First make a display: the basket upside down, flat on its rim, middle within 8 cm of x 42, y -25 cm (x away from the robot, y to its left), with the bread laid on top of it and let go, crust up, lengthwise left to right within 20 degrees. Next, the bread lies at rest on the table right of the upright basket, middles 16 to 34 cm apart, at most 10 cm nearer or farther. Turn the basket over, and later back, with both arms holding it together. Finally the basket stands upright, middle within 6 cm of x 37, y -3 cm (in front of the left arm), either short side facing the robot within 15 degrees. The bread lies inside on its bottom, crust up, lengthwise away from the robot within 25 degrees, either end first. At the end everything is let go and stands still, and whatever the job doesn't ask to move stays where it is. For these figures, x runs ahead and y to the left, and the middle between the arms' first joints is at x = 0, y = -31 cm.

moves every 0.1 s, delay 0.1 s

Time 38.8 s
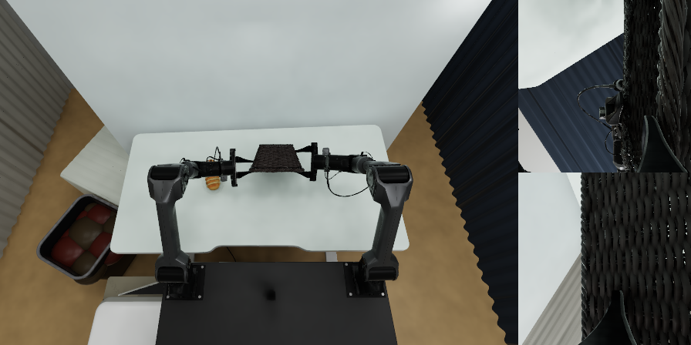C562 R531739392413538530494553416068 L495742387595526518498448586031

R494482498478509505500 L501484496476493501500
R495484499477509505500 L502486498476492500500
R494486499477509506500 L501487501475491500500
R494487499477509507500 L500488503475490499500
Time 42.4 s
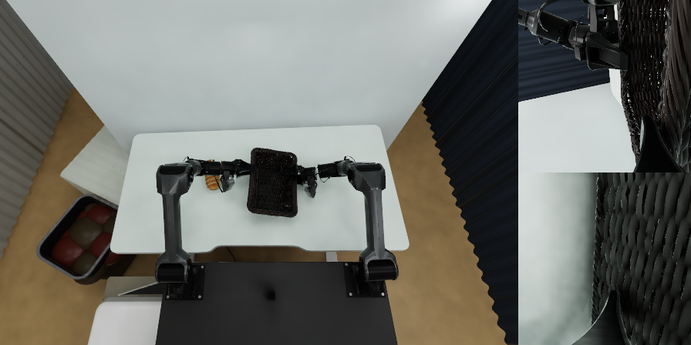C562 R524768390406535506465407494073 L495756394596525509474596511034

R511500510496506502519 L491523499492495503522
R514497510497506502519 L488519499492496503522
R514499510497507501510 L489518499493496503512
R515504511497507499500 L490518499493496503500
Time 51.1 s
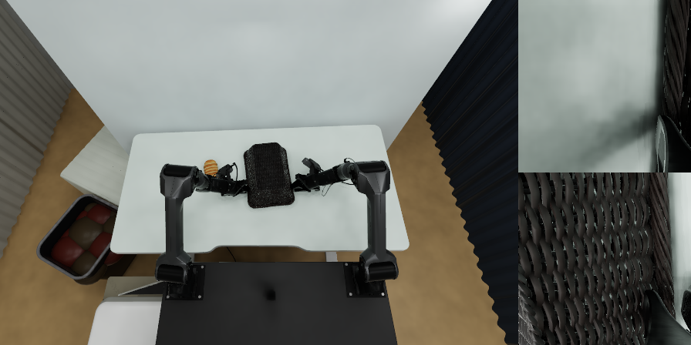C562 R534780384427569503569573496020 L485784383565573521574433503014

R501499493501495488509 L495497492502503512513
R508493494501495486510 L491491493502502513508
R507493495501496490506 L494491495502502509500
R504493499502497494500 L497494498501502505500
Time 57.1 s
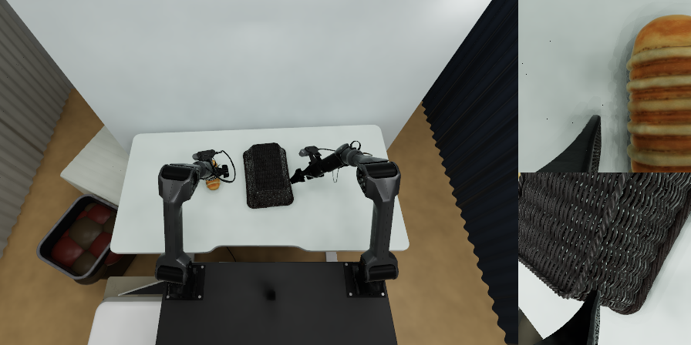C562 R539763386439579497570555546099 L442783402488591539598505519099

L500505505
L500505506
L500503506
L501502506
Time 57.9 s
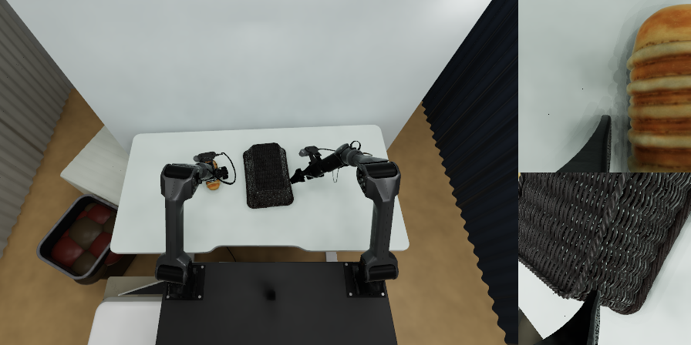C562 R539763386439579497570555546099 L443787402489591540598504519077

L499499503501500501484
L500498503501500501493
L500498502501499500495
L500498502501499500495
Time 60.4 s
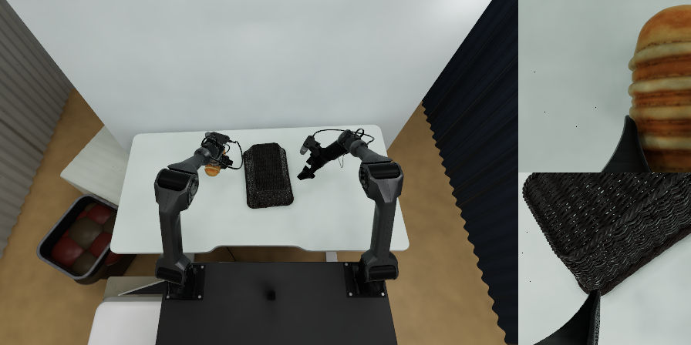C562 R543754392445583495541532585099 L450757404485593533594523477056

R506484512513481495500 L536484497492521501500
R507483512513480495500 L540490496491523500500
R507483512513479494500 L539497494491523499500
R506483511513479494500 L537501494491524498500
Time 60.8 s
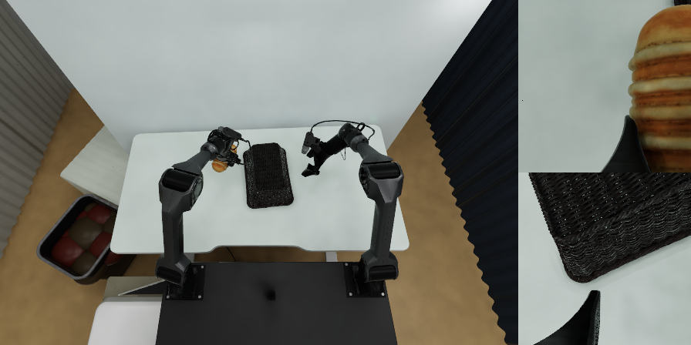C562 R545749395450586495524519595099 L462752404492596528586521454056

R506483511513479493500 L536501494492524497500
R505483511512479493500 L535500495493524496500
R503488508508486495500 L534500495494524495500
R500494504504492497500 L534500495495524494500
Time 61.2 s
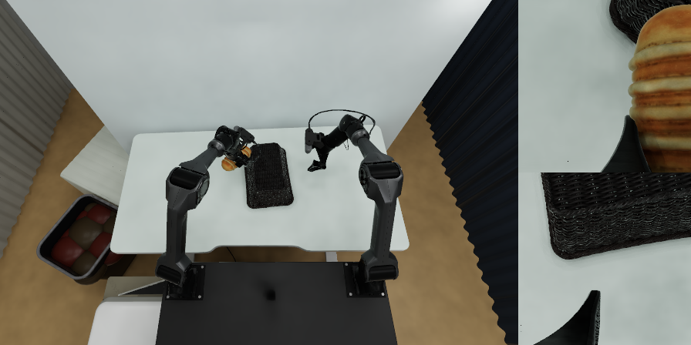C562 R547743399457590497503505600099 L474753403502598521572513432056

R498499502501497499500 L533500495495524494500
R498500502 L533500495496524493500
R497501502 L532499495497524492500
R498502501 L531499494498524492500
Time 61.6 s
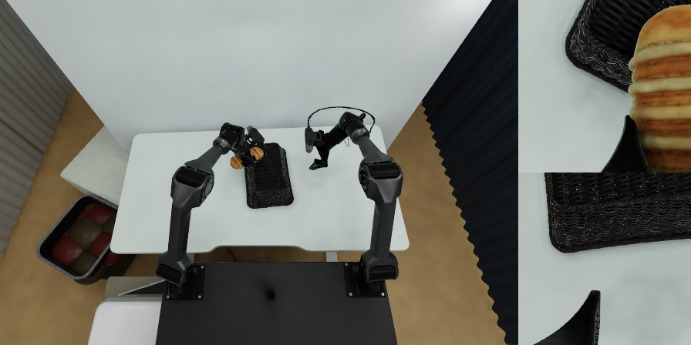C562 R548742399458591497499503600099 L484753403513598515555506417056

R498502501 L530500494499523491500
R499502501 L530500495499523491500
R499502500 L529502495500523490500
L528503495501523490500
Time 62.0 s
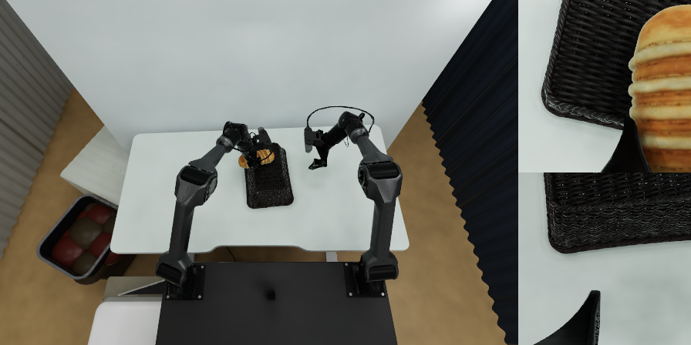C562 R547742400458591497498502600099 L496753403528596509530500405056

L526506495502523489500
L523508495502521490500
L517506495501516492500
L512507496501510495500
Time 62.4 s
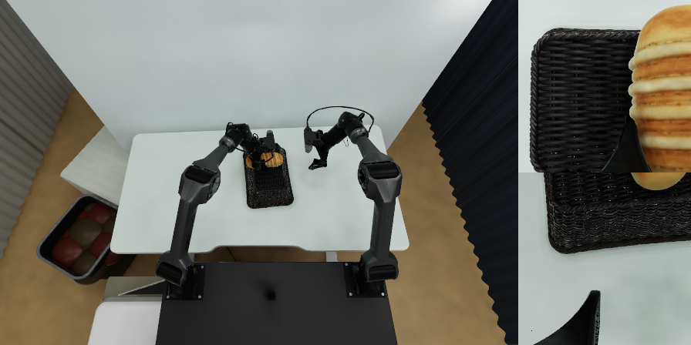C562 R547742400458591497498502600099 L504756402540592503506500400056

L508507497500505497500
L507507499500503498500
L506506499
L506506499
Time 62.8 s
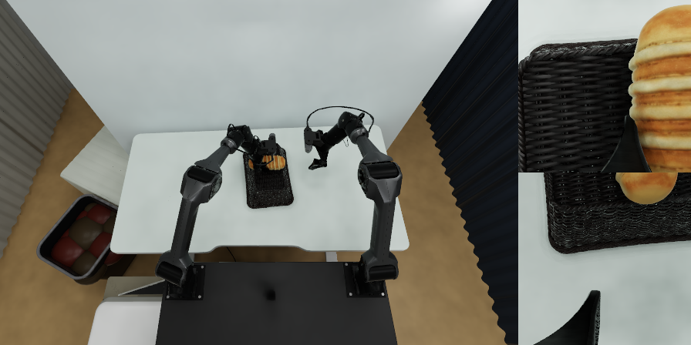C562 R547742400458591497498502600099 L507758401542591500500500400056

L505506499
L504505500
L503504501
L503504501
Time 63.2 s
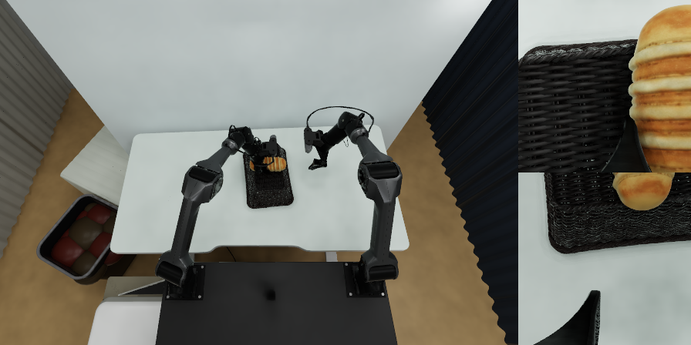C562 R547742400458591497498502600099 L508760400543590499498499400056

L502503501501500499540
L502502500501500499540
L502500500500500499532
L501501500500500499513
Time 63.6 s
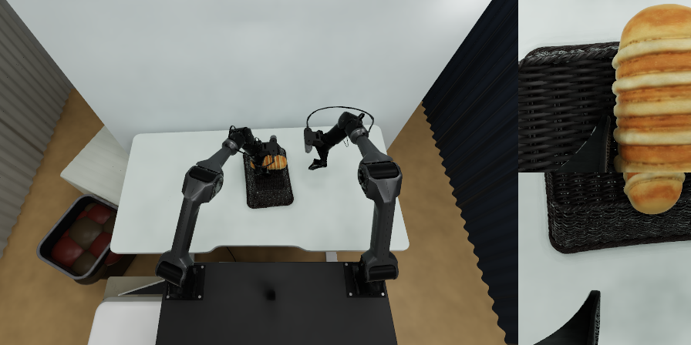C562 R547742400458591497498503600099 L508761401543590499498500400092

hold
hold
hold
hold
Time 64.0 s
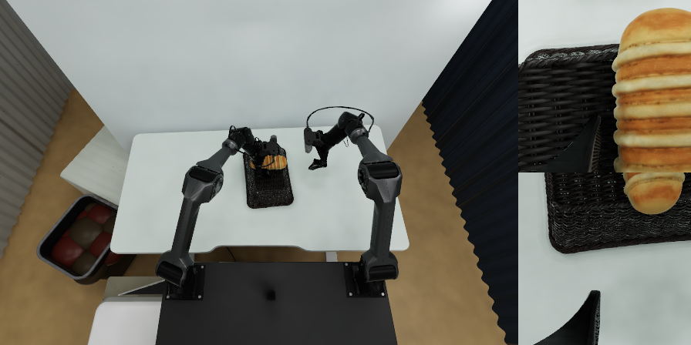C562 R547742400458591497498503600099 L508761401544590499498500400099

hold
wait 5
R496500501 L488491500
R492500501 L476481500
R489500501501500499500 L468472501
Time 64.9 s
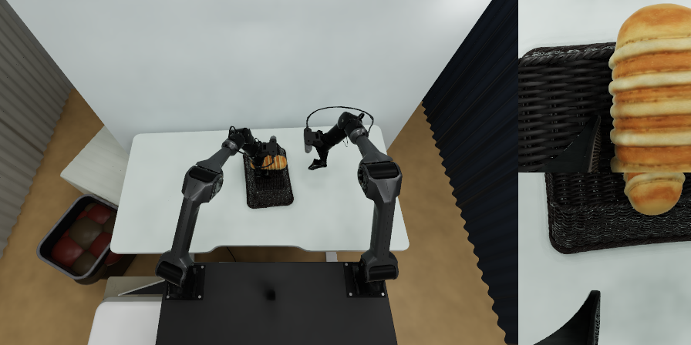C562 R547742399458591497498503600099 L507761400544590499498499400099

R491499502 L473472503
R489499502 L477475500496495499500
R486499502 L480479496492490497500
R483499503501501498500 L481485493488485496500
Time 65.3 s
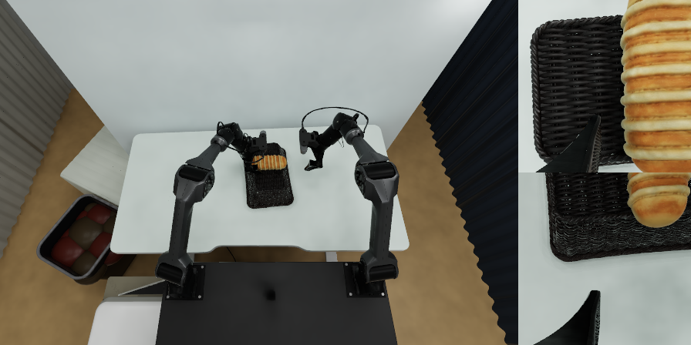C562 R543743399459591497497503600099 L498755402544590500502499400099

R481498503 L480488492486482496500
R480498503 L481493492485481495500
R481498504 L482495491485480495500
R481498504502500499500 L483497491485480495500
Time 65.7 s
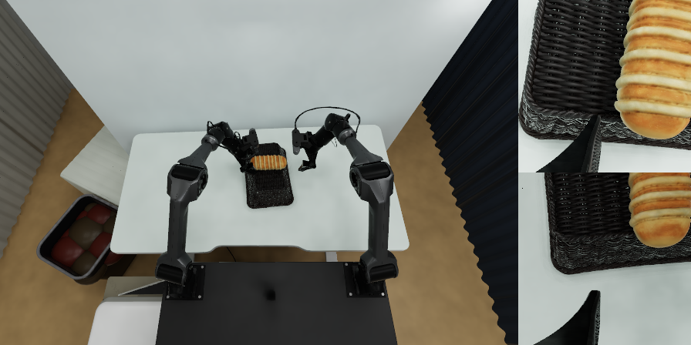C562 R536743399460592496497503600099 L491754400548588497521485403099

R481498504 L484498491485480495500
R481498504502501498500 L484499492486480495500
R480498504 L485499493486480496500
R481498504 L485500494487480496500
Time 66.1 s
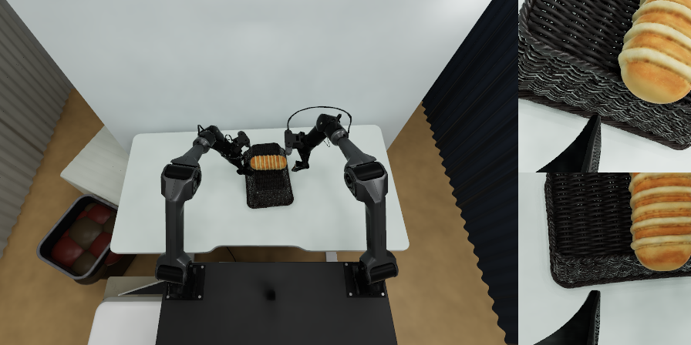C562 R530743398462592496497503600099 L485757396553584493541467415099

R481498504 L485500495487480496500
R481498504502501499500 L486501496488479496500
R481498504 L486501496488479496500
R480498504 L486502496488479496500
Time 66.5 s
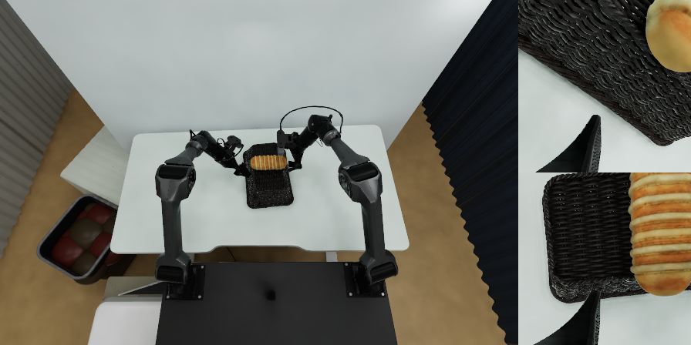C562 R524744399463593497498502600099 L481759394557582492555455430099

R480498504 L486502496488479495500
R480498504502501499500 L486502497487479495476
R481497503 L486502497487480496476
R481497503 L486503497487480496460
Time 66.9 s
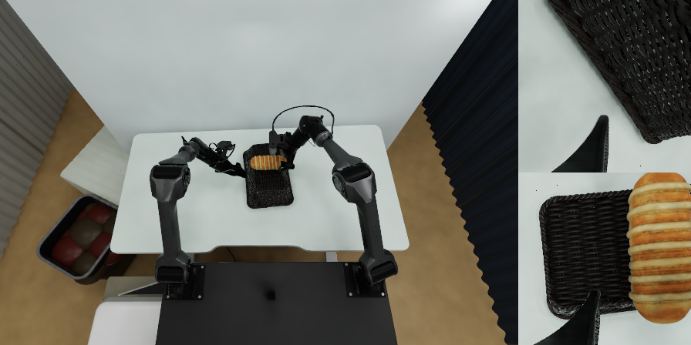C562 R517744399464593498498501600099 L476763391563578494568442455083

R481497503 L487504495487480496460
R487498502 L491502497492486497460
R489498502501501500500 L492501498493487497477
R489498501 L493501498493488497491
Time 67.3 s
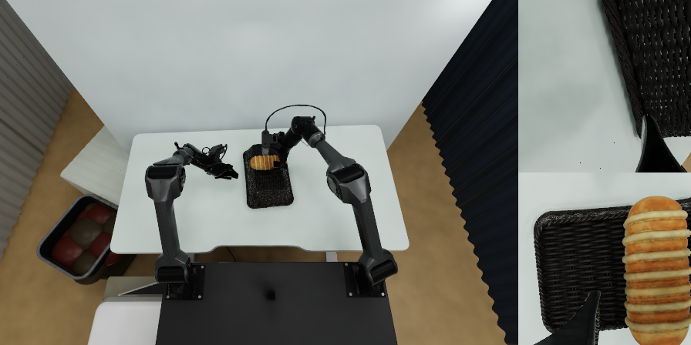C562 R511744400464593500498499600099 L472765389566575497573435478028

R489497502 L492501498492488497500
R493497501 L495499499495492498500
R493497501 L495499499495493499500
R493497500501500499500 L494501499495492499500
